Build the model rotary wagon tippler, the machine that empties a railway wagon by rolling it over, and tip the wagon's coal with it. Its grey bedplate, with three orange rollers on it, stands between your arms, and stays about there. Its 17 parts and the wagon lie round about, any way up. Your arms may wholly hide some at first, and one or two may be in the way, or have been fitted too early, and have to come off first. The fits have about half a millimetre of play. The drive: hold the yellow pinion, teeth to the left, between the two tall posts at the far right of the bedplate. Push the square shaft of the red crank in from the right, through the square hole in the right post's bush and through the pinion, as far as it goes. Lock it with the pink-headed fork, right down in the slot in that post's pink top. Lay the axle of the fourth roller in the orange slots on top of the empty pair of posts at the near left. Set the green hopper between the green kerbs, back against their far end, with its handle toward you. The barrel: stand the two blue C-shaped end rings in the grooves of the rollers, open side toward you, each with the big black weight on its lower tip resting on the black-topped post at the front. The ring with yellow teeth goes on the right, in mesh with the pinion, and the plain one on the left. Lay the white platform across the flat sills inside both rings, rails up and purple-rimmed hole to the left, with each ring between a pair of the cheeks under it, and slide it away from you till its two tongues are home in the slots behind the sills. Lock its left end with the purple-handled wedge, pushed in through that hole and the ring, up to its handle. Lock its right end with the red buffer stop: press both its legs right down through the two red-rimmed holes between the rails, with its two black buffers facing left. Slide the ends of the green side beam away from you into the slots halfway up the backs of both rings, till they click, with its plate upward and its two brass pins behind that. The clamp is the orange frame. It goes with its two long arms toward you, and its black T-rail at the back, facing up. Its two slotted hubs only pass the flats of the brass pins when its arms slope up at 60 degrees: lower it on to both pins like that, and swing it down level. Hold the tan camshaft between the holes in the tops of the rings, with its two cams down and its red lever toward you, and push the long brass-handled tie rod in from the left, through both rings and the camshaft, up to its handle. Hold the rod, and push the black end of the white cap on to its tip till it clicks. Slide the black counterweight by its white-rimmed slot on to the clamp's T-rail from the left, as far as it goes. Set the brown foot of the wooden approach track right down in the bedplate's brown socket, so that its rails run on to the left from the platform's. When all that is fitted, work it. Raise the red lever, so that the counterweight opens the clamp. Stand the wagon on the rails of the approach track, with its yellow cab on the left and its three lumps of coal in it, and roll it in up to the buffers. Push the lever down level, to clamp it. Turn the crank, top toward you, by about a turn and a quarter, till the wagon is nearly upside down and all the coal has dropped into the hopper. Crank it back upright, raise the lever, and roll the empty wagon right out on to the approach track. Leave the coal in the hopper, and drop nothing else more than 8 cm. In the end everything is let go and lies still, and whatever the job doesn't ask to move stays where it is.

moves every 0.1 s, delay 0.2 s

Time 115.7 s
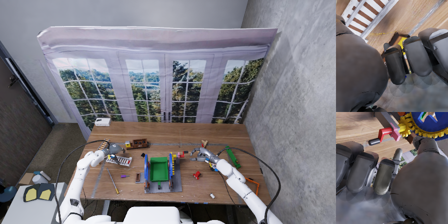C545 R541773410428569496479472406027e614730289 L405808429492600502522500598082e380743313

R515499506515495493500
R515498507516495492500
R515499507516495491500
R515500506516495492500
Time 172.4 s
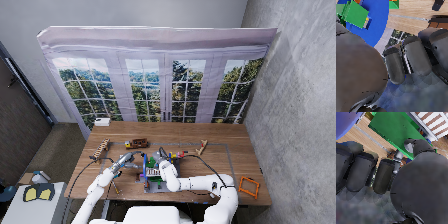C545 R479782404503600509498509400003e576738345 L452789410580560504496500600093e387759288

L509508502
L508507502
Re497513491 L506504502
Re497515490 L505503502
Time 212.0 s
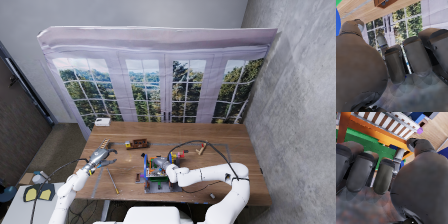C545 R474784391470595488497486401009e589714349 L410770409545581537496460592030e374743275

R500502498
R500502498
R500502498
R500502498
R500502498
R500501499
R500501499
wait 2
R500501499500499500518
R500501499500500500518
R501500500500500500513
R500496503
R499496503
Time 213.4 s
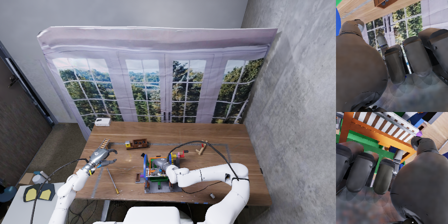C545 R475785390471595486497485401021e589714349 L410770409545581537496460592030e374743275

R500498502
hold
hold
hold
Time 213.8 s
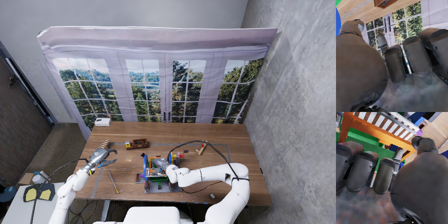C545 R474784391470595487498486401022e589714349 L410770409545581537496460592030e374743275

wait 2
R504486501 L500508493501503507507
R509472503 L501516485503505514507
R506475506 L501511488502504510500
R506477514 L501509489502504508500
R507477519 L500511488503505511500
R508474525 L502512487503504511500
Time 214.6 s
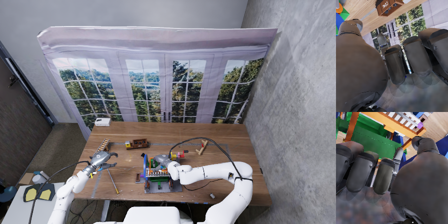C545 R477776392470594487498485401022e592709348 L410775405536586537507458590034e374742273

R511480529502503500509 L502510488503504510500
R514486532502503500509 L501510488503504510500
R516488536501503500505 L501512487502505511500
R511493524 L502507492501503507500
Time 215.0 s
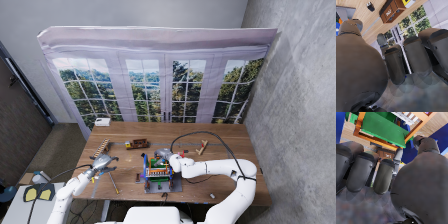C545 R480769400470595487497486401028e594703347 L410780400524589539519456588034e373740271

R514495522501503500500 L502506492502503507500
R518495525501503501500 L500509490503504509500
R524493533501505501500 L501512487503505510500
R516496521501503500500 L502507491501503507500
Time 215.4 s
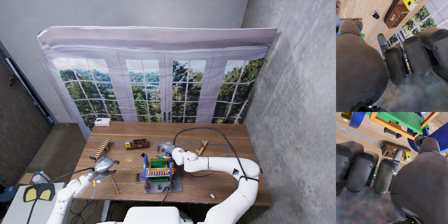C545 R485765410469594489495487401031e596700346 L410784396515590540529457585034e373739268

R516497520501503500500 L502507491501503507500
R520497523500503500500 L501510490503503509500
R528496531501505500500 L501512488503504510500
R518498520501503500500 L502507492502503506500
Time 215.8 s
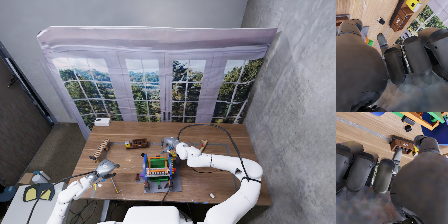C545 R491763419468594492491488401031e598699344 L411788392505591542539459582034e373738266

R518500518501503501500 L501506492502503507500
R522500522501504501500 L500510490502504510500
R531500529501506500500 L502512487502504511500
R519501517500503500500 L502506492502502506500
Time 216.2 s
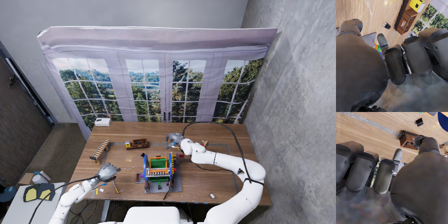C545 R499762428466594495487490401031e600699342 L411793388496589545548462579034e373738262

R519502516500503500500 L502506492502503506500
R524502521501504501500 L500509491503504510500
R532502527501506501500 L502512487503505511500
R521503517500504500500 L503507491502503506500
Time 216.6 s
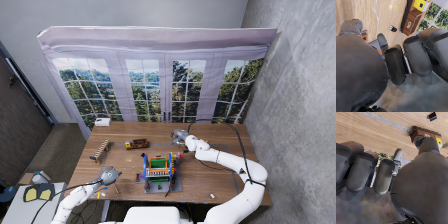C545 R507761436466594498482491402031e601699340 L411797384487587548557467576034e374737259

R520503515501503500500 L502507492502502506500
R524503519501504501500 L501510490502504509500
R533506524501506501500 L503513486502505510500
R521504515500504500500 L503507492502503507500
